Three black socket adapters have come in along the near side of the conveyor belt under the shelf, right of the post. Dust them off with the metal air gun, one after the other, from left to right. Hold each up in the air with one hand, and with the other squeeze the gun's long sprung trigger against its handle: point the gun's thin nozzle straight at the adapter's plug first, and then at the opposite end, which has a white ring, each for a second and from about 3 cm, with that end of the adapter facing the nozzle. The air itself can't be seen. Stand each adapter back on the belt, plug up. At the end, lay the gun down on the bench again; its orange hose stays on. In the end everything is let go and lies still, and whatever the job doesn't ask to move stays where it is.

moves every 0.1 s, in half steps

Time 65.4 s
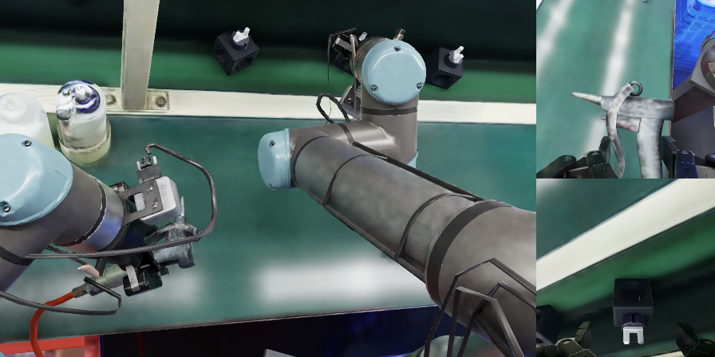C565 R594689385525576560408499540087 L507682288544590500528487405055

R629520504505482505500
R675518499509474504500
R708512488516470501500
R725504475522466496500
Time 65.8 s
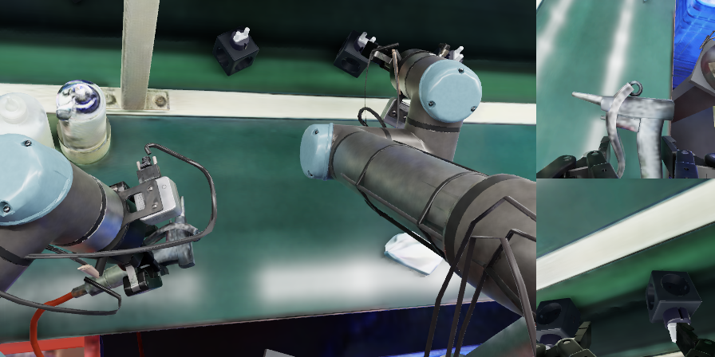C565 R613692385518575564405496531087 L507682288544590500528487405055

R723496461526468489500
R700490451527470484500
R656490454523478485500
R603492467516486489500
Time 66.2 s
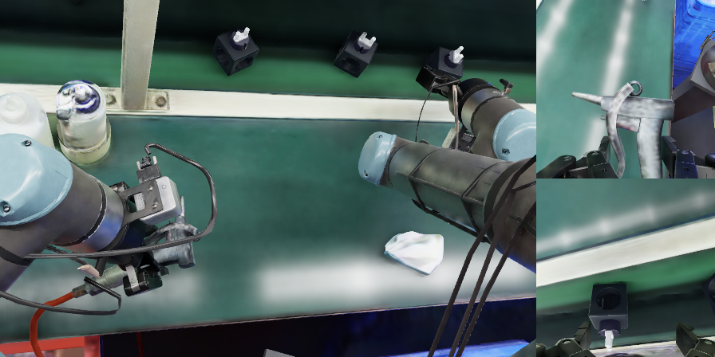C565 R637691381513567573402498519087 L507682288544590500528487405055

R561496477509492492500
R531498490505496497500
R515500495
R508502498
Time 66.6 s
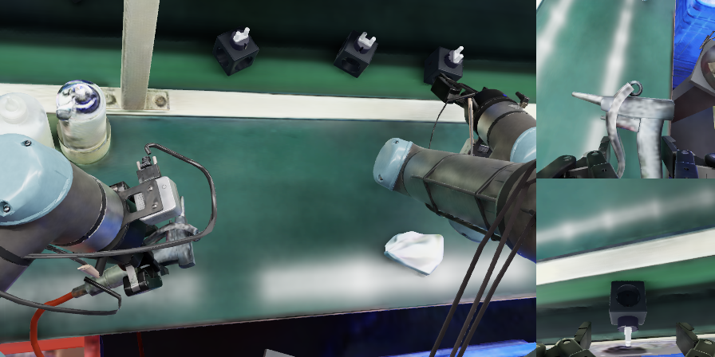C565 R642690379512564576401500516087 L507682288544590500528487405055

R504502499
hold
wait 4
R505518525
R516562580
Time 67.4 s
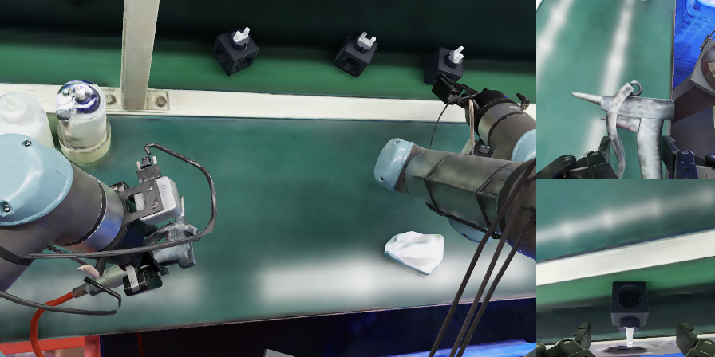C565 R643691379512564576401500516087 L507682288544590500528487405055

R526612629498502500500
R526628640
R520606610
R513574573
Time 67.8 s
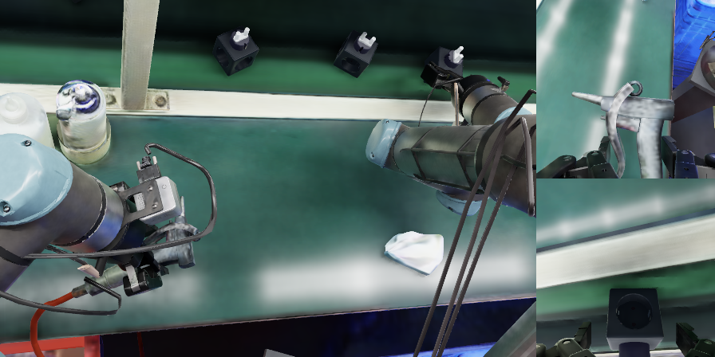C565 R646704394513565575401500517087 L507682288544590500528487405055

R506542540
R504522520
R502510508
R501504504
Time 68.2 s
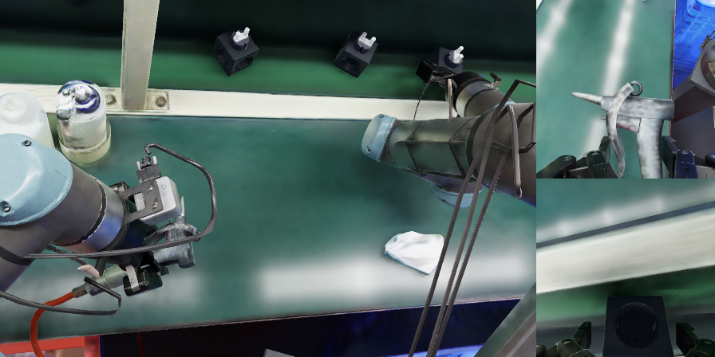C565 R647708398513565575401500517087 L507682288544590500528487405055

hold
hold
hold
hold
R500498498500502500460
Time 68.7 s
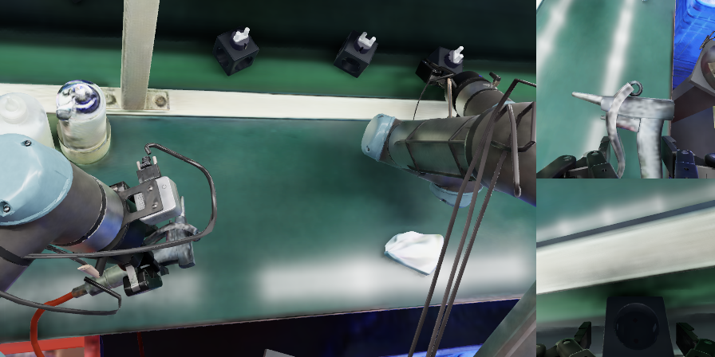C565 R647708398513565575401500517087 L507682288544590500528487405055

R500498498500502500460
R500498498500502500460
hold
R500496500502500500460
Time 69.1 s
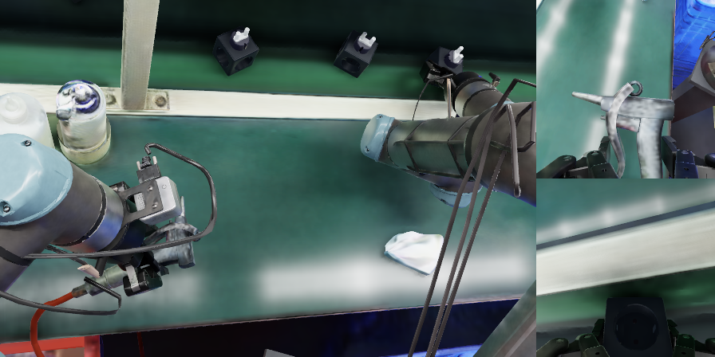C565 R646708398513565575402500518060 L507682288544590500528487405055

R500498500502500500460
R500498502502500500460
R500500502500500500460
R500502500500500500460
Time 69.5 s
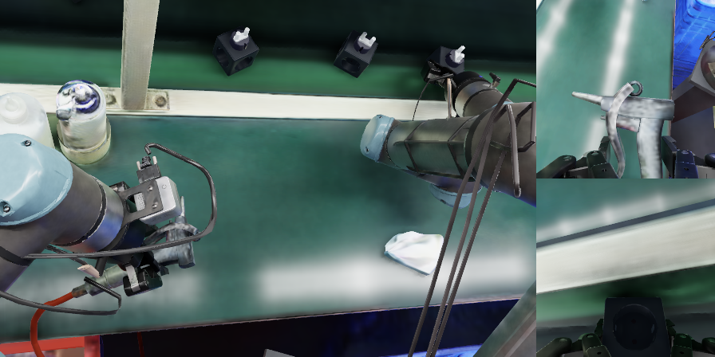C565 R647707398514564575402500518059 L507682288544590500528487405055

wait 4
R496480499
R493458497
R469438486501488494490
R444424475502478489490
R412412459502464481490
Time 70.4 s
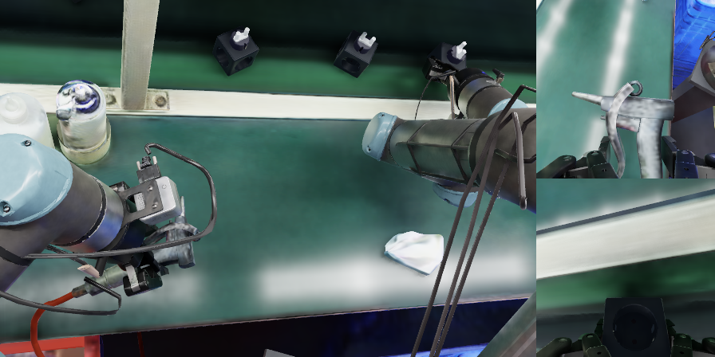C565 R643702396512564576401502514059 L507682288544590500528487405055

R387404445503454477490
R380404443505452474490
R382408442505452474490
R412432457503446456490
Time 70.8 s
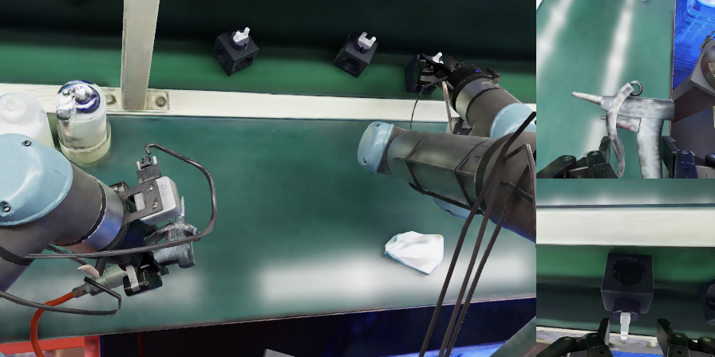C565 R630691390503562578401512495049 L507682288544590500528487405055

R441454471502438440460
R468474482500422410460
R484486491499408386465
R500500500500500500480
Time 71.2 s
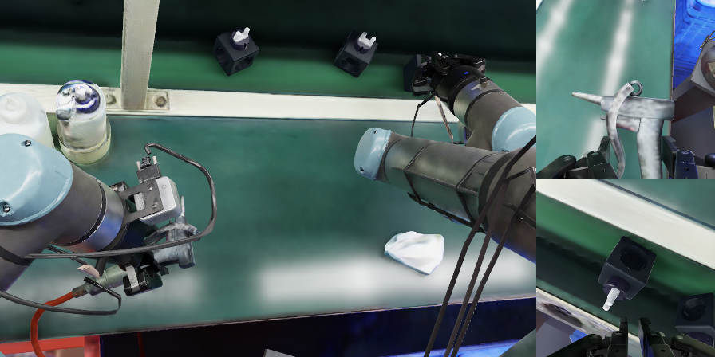C565 R624687388500561579415542467012 L507682288544590500528487405055

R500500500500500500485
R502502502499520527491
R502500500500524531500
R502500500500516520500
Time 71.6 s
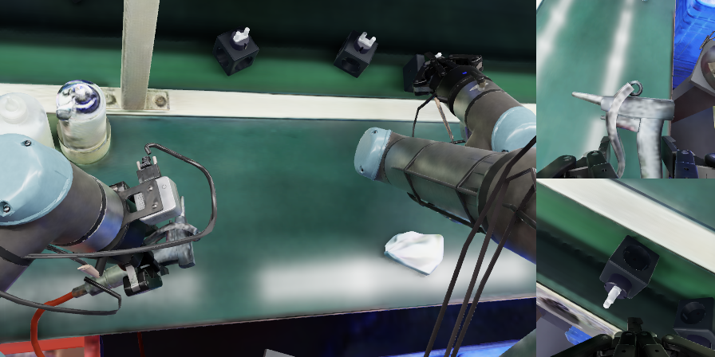C565 R624687388500561579414540468000 L507682288544590500528487405055

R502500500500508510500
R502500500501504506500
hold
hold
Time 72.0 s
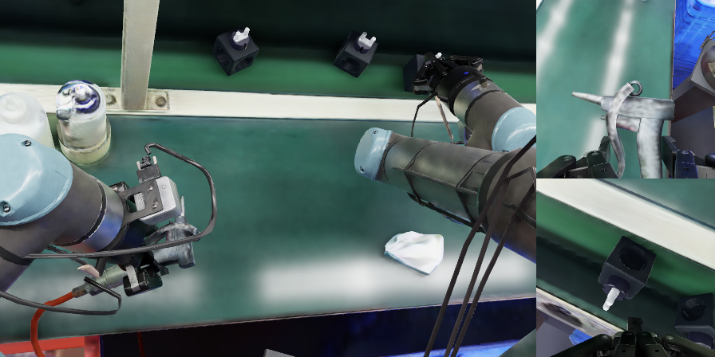C565 R625687388500561579412537471000 L507682288544590500528487405055

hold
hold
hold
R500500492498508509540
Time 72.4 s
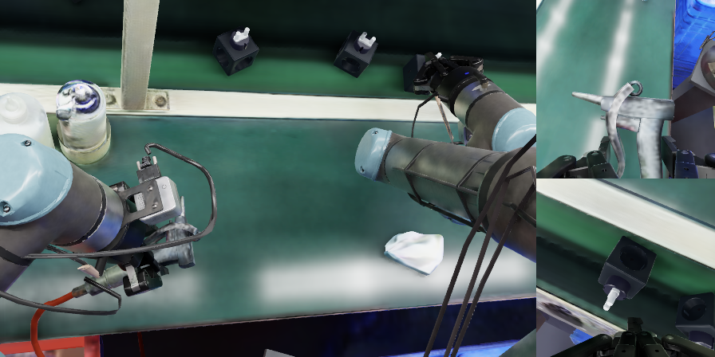C565 R625687388499561579412537471000 L507682288544590500528487405055

R501502484498516519540
R505504473496526529540
R507504464497532535540
R507504466496528531540
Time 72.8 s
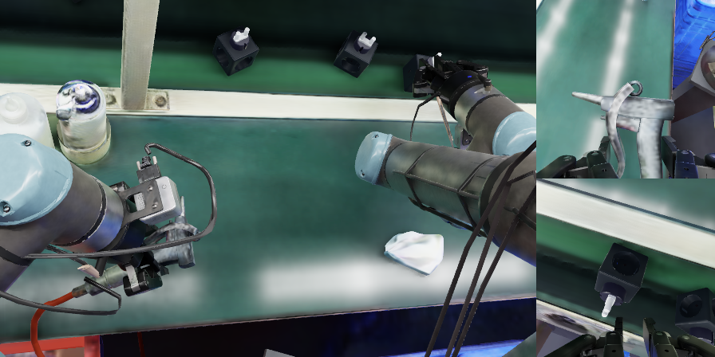C565 R625687385500562578406527479032 L507682288544590500528487405055

R509508465498528531540
R510510467498528531540
R512510467498528531540
R509508476499522523540
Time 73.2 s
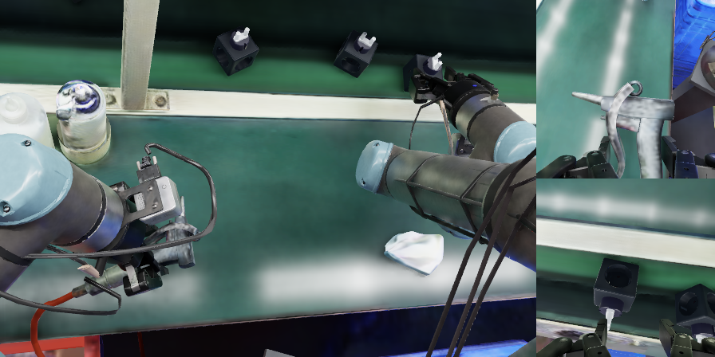C565 R626689381501563578402514490065 L507682288544590500528487405055

R510510480498520521529
R511510482498518519515
R511512483498516519508
R513512483500516518500
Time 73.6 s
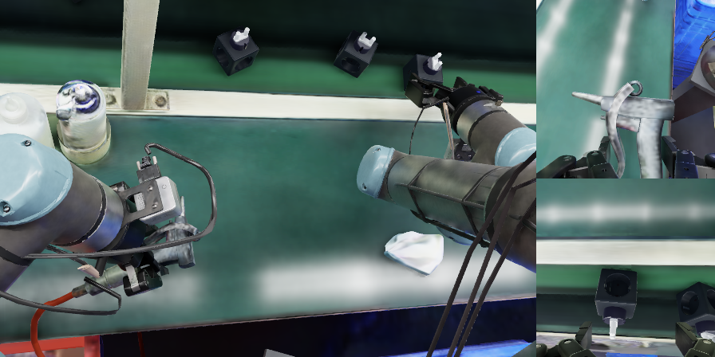C565 R628690379502564577400506498086 L507682288544590500528487405055

R509512486499514516500
R510514490499512515500
R509514492498510513500
R509514494498508511500
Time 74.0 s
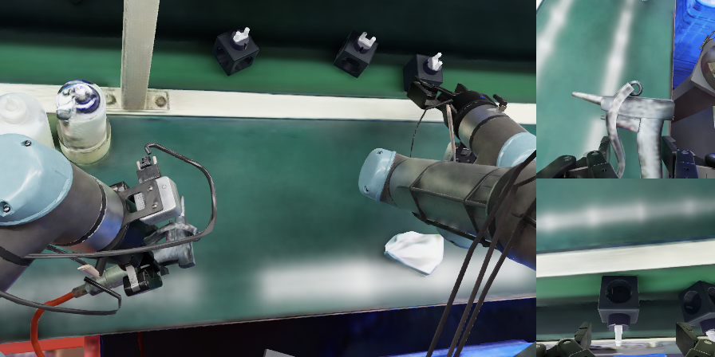C565 R629691378502564577400499503087 L507682288544590500528487405055

R509514494500508508500
R507512496500508508500
R507512496500506508500
R507510496499506506500
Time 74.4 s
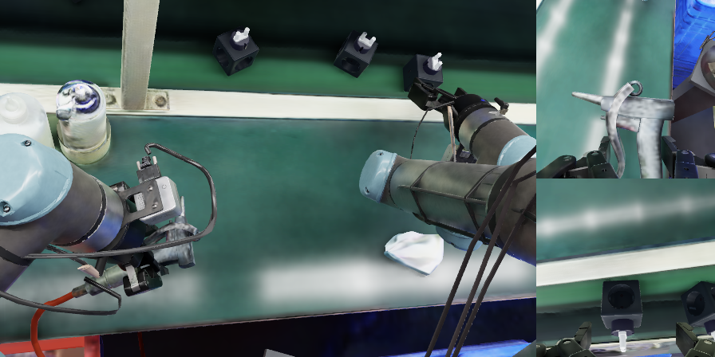C565 R630693377502564577400496506087 L507682288544590500528487405055

R505510497499504506500
R506508499499504504500
R504506499
R504506499
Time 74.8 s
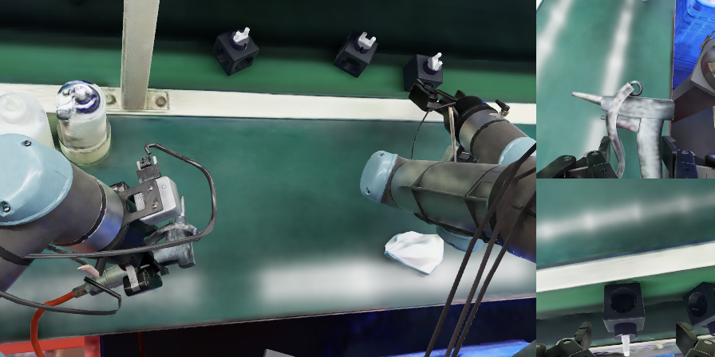C565 R631694377502564577400494508087 L507682288544590500528487405055

R504506499500502502500
R504506499501502504500
R504506499
R504506501501504504500
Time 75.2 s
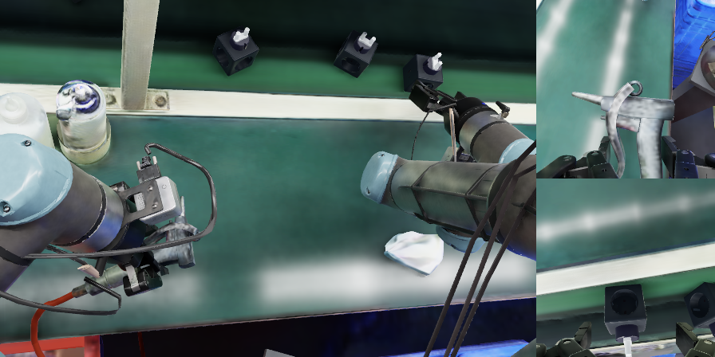C565 R631695377502564577401493508087 L507682288544590500528487405055

R504506501
R504508501
R506508501498502502500
R504506499
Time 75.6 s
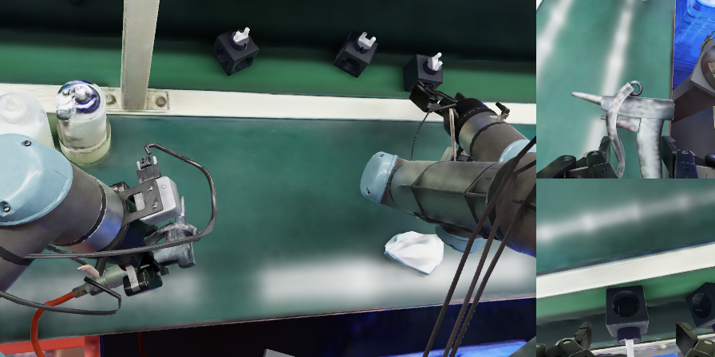C565 R632695377502564577401492510087 L507682288544590500528487405055

R504504499
hold
hold
hold
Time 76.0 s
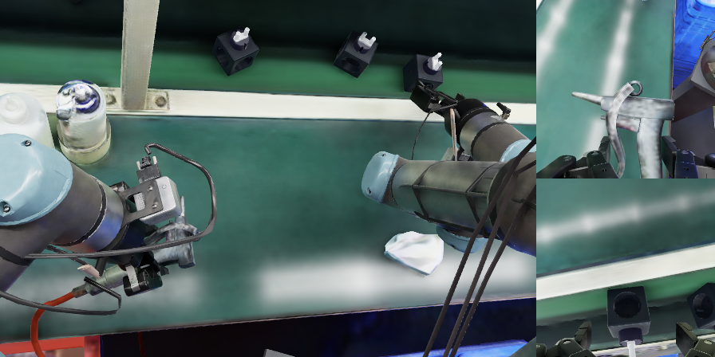C565 R632696377502565576401491510087 L507682288544590500528487405055

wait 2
R503522534501496496500
R509568592501486485500
R512592620500480480500
R509582604500482482500
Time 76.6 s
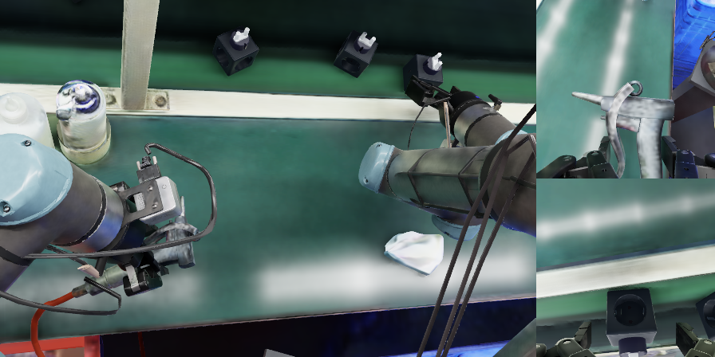C565 R633702385501565576400495506087 L507682288544590500528487405055

R505560575501486485500
R502534542500492492500
R500518520
R500508510
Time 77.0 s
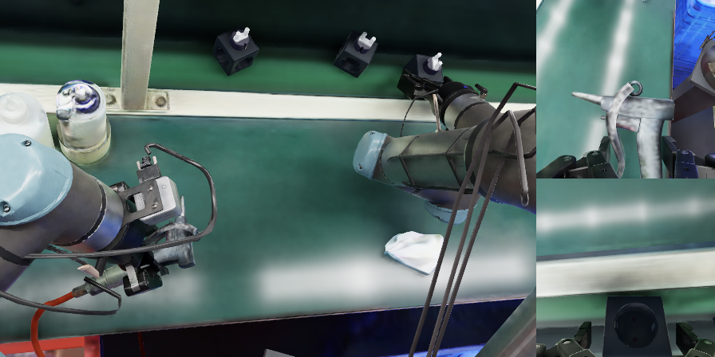C565 R634707391501565576400500501087 L507682288544590500528487405055

R499502504
hold
hold
hold
hold
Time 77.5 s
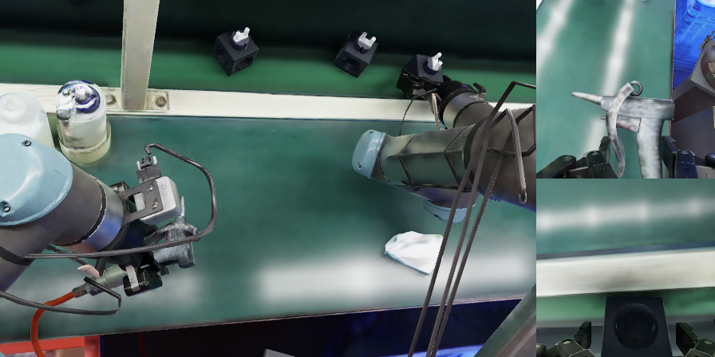C565 R633708392501564576400500501087 L507682288544590500528487405055

R500498498500500500460
R500498498500500500460
R500498498500500500460
hold
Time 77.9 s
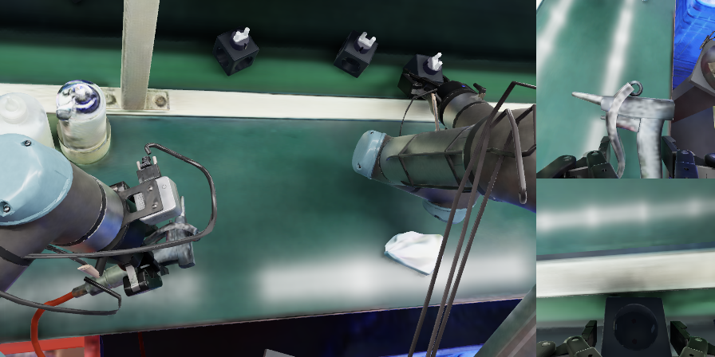C565 R633708392501565576400500501070 L507682288544590500528487405055

R500498500500500500460
R500500500500500500460
R500500502500500500460
R500500502500500500460
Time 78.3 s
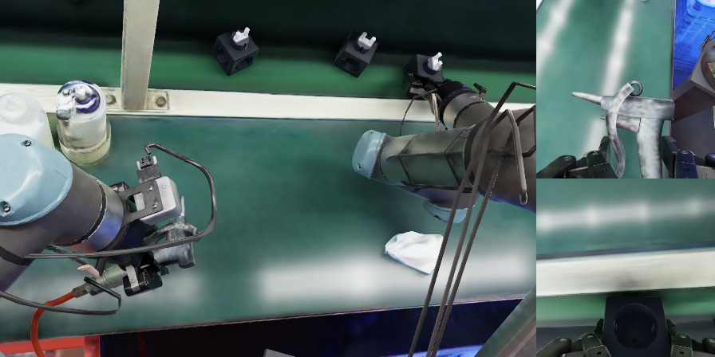C565 R633708392501564576400500501059 L507682288544590500528487405055

R500500502500500500460
R500500502
R500500502
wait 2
R497480496
R493458495
R468440484501490494490
R445428470504480489490
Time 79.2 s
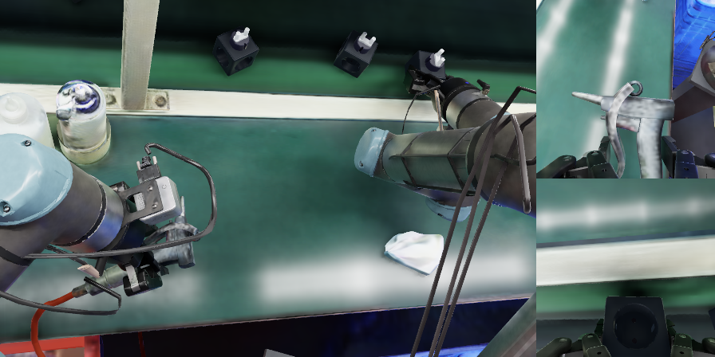C565 R632704391500564577400501500059 L507682288544590500528487405055

R414416456504466481490
R387408445507456474490
R382408440507454474490
R382412440507454474490
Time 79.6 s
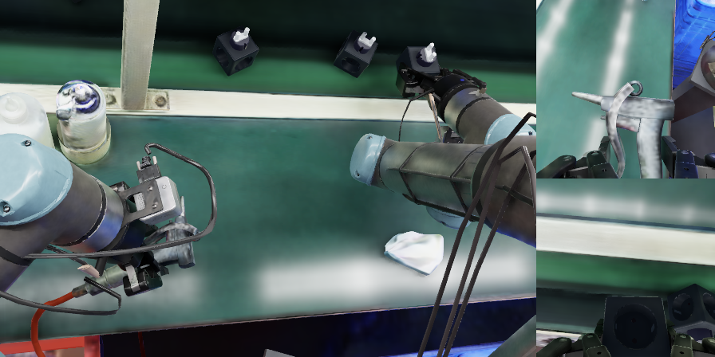C565 R620693386494563578402510484059 L507682288544590500528487405055

R411436455508448458490
R441458469509442443490
R468476482512426416490
R483488489515412395490
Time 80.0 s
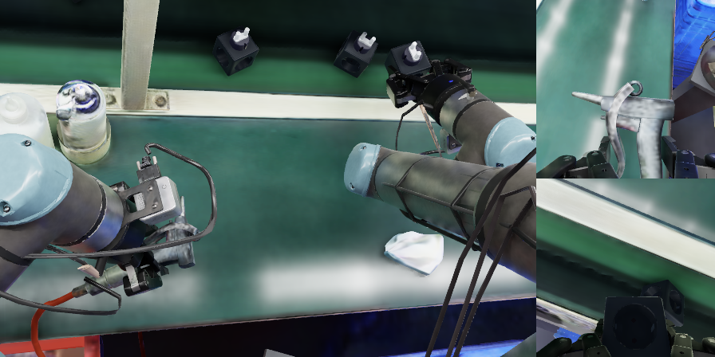C565 R612687382489562578413533462059 L507682288544590500528487405055

R493494493518402378490
R495498497518396370490
R497500496518402376490
R500500498518410386490
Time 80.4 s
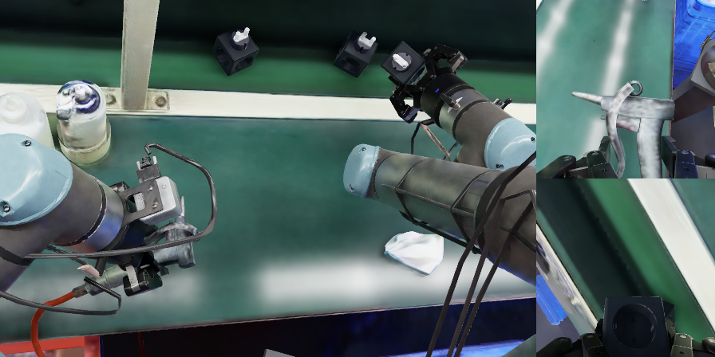C565 R611686381489562578462570439059 L507682288544590500528487405055

R500500498512434418490
R500500498507456445490
R500500498504476471490
R500500498501488485490
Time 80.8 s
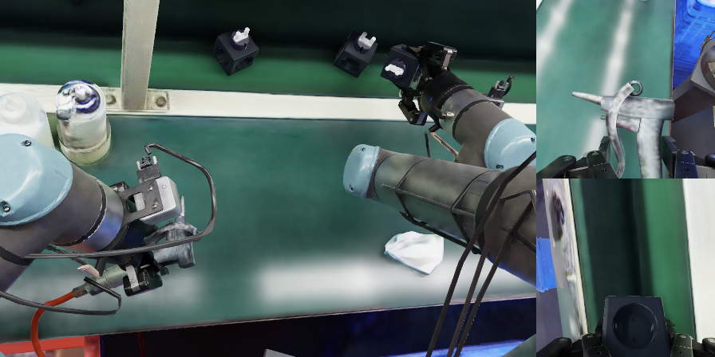C565 R611686381489562578496578438059 L507682288544590500528487405055

R500500498501494494490
hold
hold
hold
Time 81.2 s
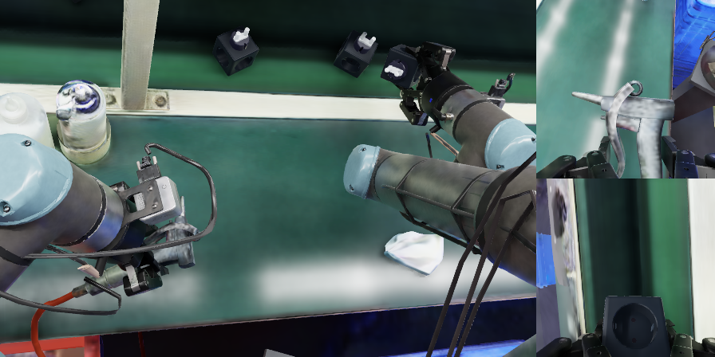C565 R611686381488562578500578438059 L507682288544590500528487405055

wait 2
R492500500
R461496500499494496490
R418492500500484490490
R364486495499470484490
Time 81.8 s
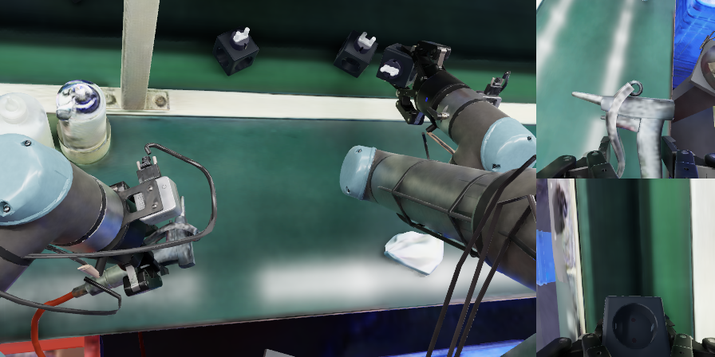C565 R607686381487562577502578438059 L507682288544590500528487405055

R313482485499458476490
R269478469498446470490
R236476447501436463490
R290482453500448471490
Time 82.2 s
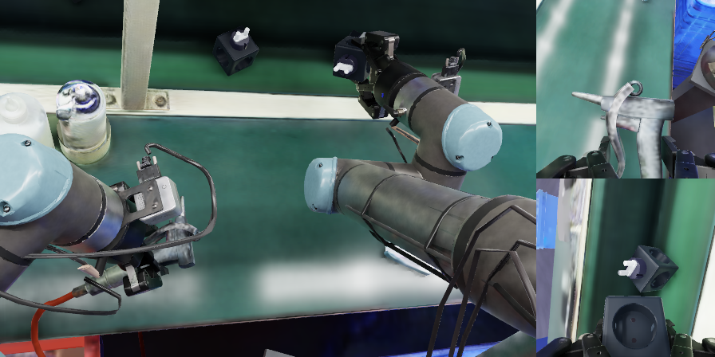C565 R581683378479564574524576440059 L507682288544590500528487405055

R278482433504442469490
R272484412505438466490
R254484385508428460490
R307488403508442468490
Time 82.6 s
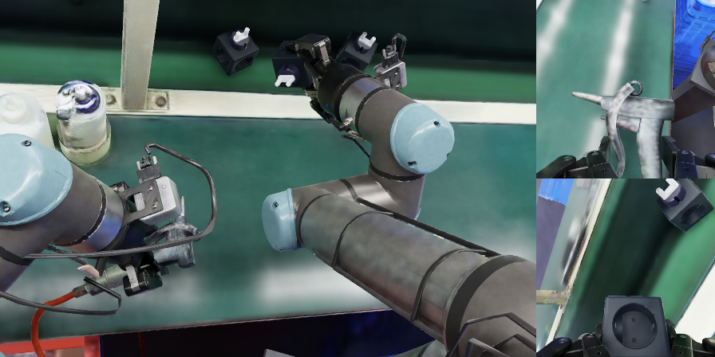C565 R554681369470567568548572451059 L507682288544590500528487405055

R309492386509438465490
R319494373511436465490
R320498357515432464490
R329500349517430464490
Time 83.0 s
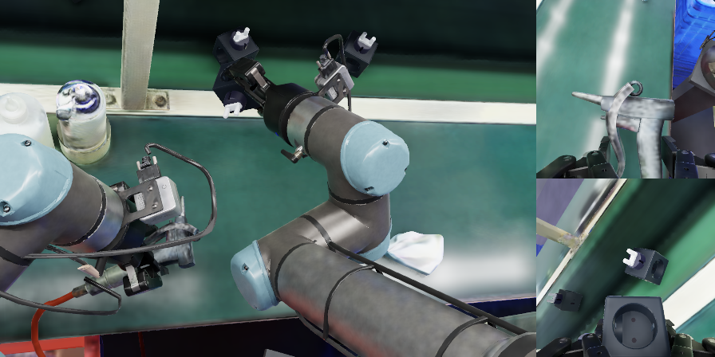C565 R531680354462569562569565470059 L507682288544590500528487405055

R349502351518432466490
R377504366516440470490
R406504387516450476490
R434504417511462483490
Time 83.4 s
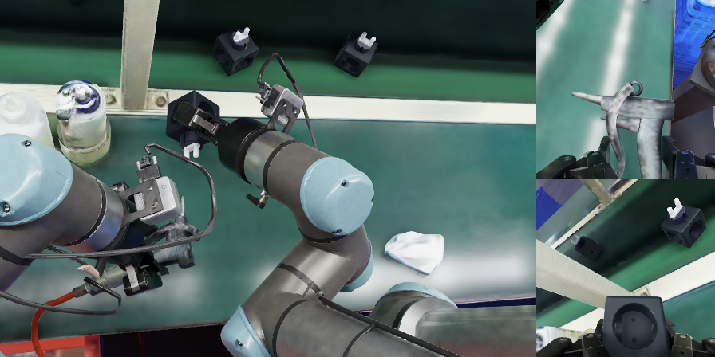C565 R515680338456570556582557493059 L507682288544590500528487405055

R461504447508476488490
R478502470505486493490
R489502484503494495490
R494502493
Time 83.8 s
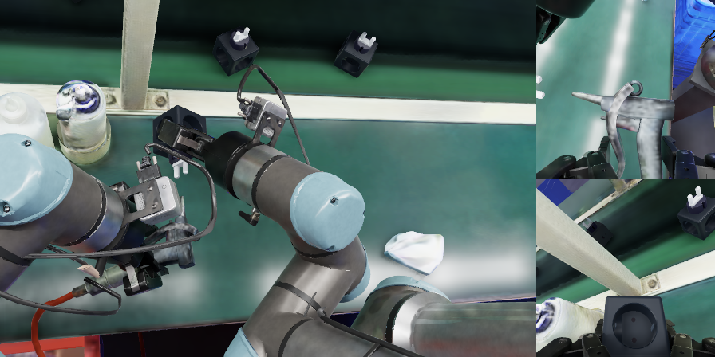C565 R511680333454570555584554501059 L507682288544590500528487405055

R497502496
hold
hold
hold
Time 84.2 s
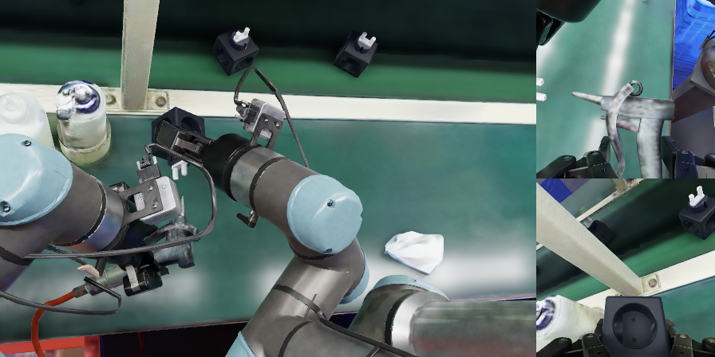C565 R511681332454570555584554502059 L507682288544590500528487405055

hold
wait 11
R501480494485496507490
R500460490470492512490
R506434468455490517490
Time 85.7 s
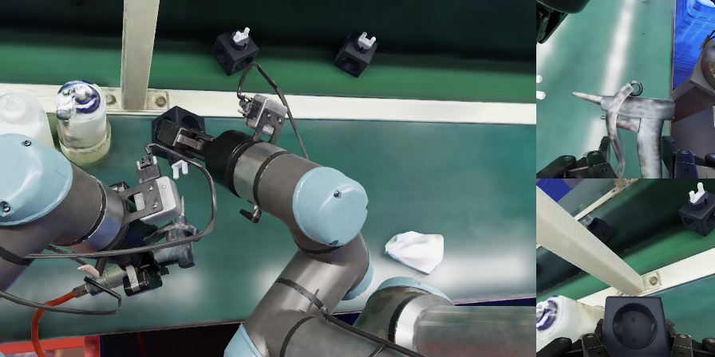C565 R511679332452572550583555500059 L507682288544590500528487405055

R510412449445488519490
R516402427438488519490
R521398410437488519490
R522400398434490517490
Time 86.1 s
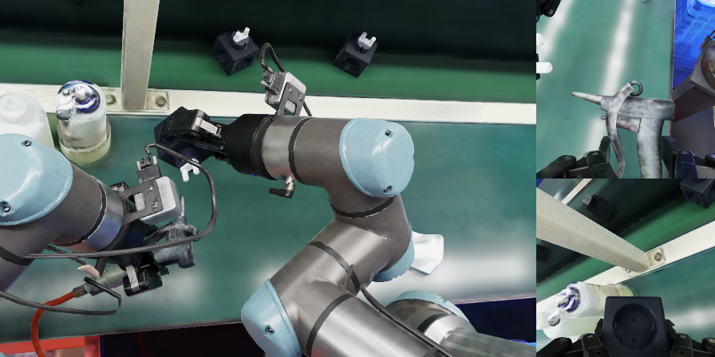C565 R512669325444578529579560490059 L507682288544590500528487405055

R524404389434490516490
R524416395433490514490
R521426404433490512490
R516446429449492508490
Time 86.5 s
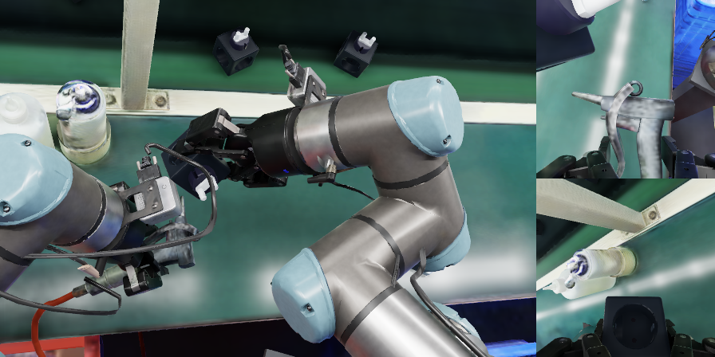C565 R515659312439579505576560477059 L507682288544590500528487405055

R511464455464494505490
R505478474480498504490
R503488487490498502490
R501496494
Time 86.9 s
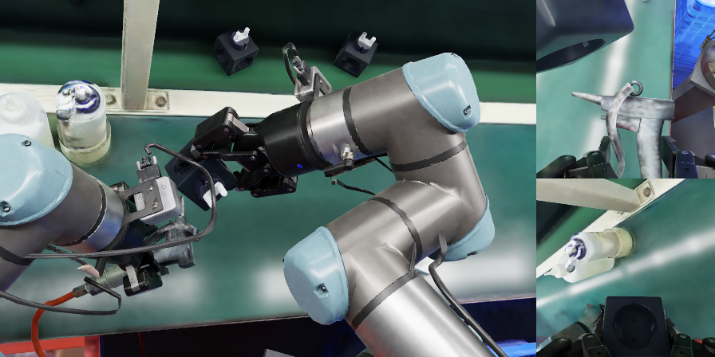C565 R516655308438578495576559471059 L507682288544590500528487405055

hold
hold
hold
hold
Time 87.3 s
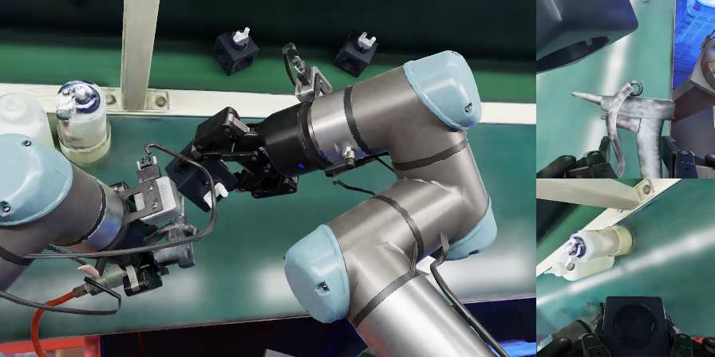C565 R516655308438578494576558471059 L507682288544590500528487405055

R500500502485522497490 L500500500509500502490
R500500502469542496490 L498500500517500505490
R500500502443572493490 L498502502531500510490
R500500500425596493490 L498502502542500514490
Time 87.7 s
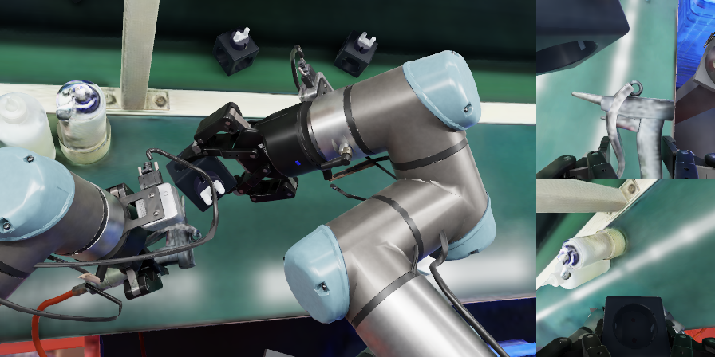C565 R516655308438578494571553453059 L507682288542591506528493404055

R500500500413612491490 L499502504553500518490
R500500500404622491490 L499500504557500519490
R500500500400626492490 L499498504561500518490
R500500500398628490490 L499498504561500518490
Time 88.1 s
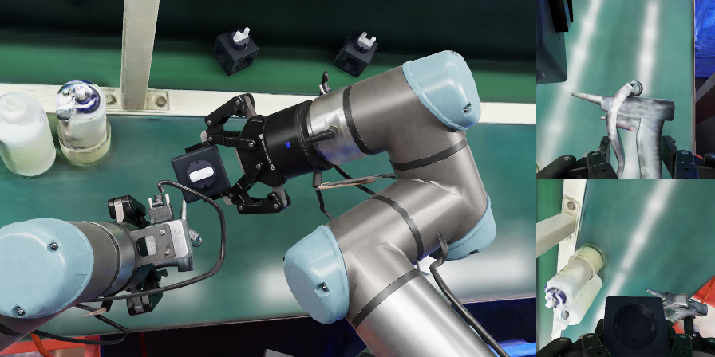C565 R516655308438578494537523410059 L507682289535590526527517405055

R500498500398630490490 L499496504563500518490
R500498500396630491490 L501496504563500518490
R500500500396632491490 L501494504563500518490
R500500500396632491490 L501492504563500518490
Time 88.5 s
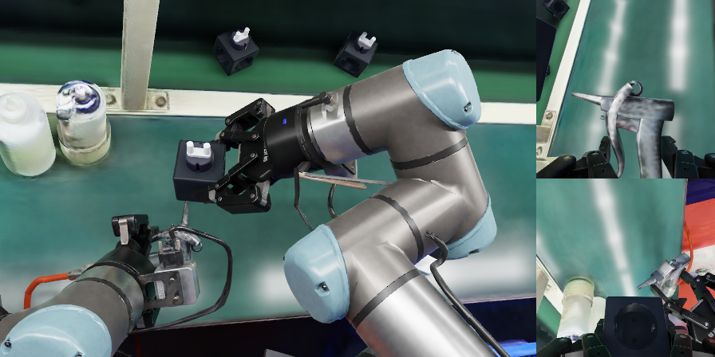C565 R516655308438578494484480403059 L506682289527583549525543413055

R500500500404620491490 L501492504563500518490
R500500500415608493490 L501492504563500520490
R500500500438578494490 L500494502557500517490
R500500500460550496490 L502494502550500516490
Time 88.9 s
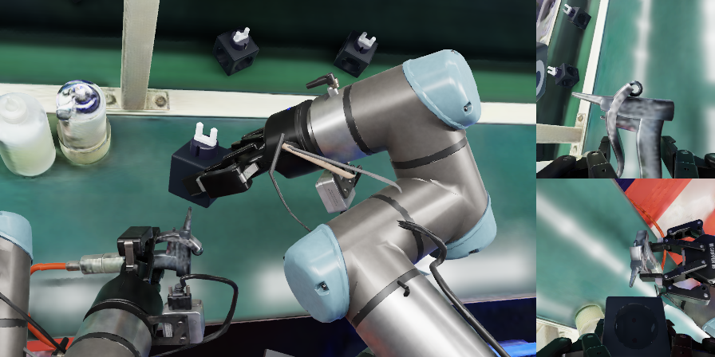C565 R516655308438578494445451433059 L506682290521570568520565427055

R498500500477528499490 L502494500537500511490
R498500500489514498490 L502496500524500507490
R500500500496506499490 L502496500513500503490
L502498500506500501490
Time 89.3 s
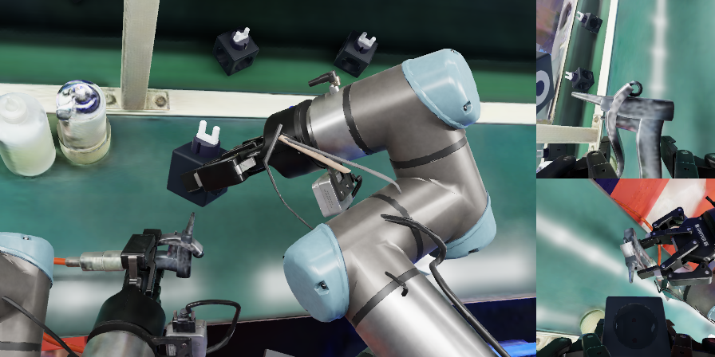C565 R516655308438578494439447441059 L506681290519562576518574435055

hold
hold
hold
hold
